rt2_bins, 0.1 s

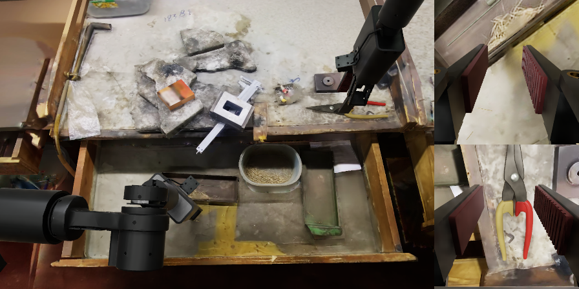R 656 -269 63, 6 0 -100, 100 -4 6, 47. L 444 89 -86, 26 1 -97, -61 -77 -17, 33. Camera 232 -34 656, 45 7 -89, 6 -100 -4

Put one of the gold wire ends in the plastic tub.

0 128 128 128 128 128 128 111 122 125 126 125 132 147 154
